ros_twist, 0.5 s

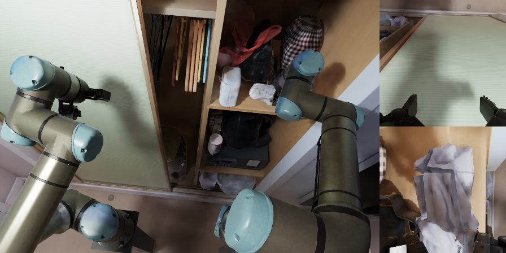R 540 -293 830, 39 -1 -92, -92 2 -39, 62. L 365 366 931, 48 0 -88, -2 100 0, 88. Camera -97 2 1578, 51 3 -86, 10 -99 2

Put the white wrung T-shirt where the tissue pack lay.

right_twist: {linear: {x: 0.004, y: -0.037, z: -0.005}, angular: {x: 0.00, y: 0.00, z: 0.03}}
right_gripper: {position: 0.022}
left_twist: {linear: {x: 0.000, y: 0.000, z: 0.000}, angular: {x: 0.00, y: 0.00, z: 0.00}}
left_gripper: {position: 0.088}
